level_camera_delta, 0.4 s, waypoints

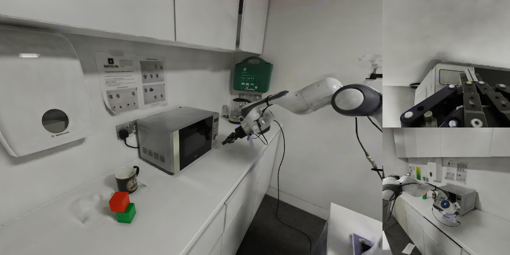R 214 489 985, -72 66 21, -30 -2 -95, 0. Camera 549, 0 36 93, 100 0 0

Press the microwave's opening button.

R469518525503501503500
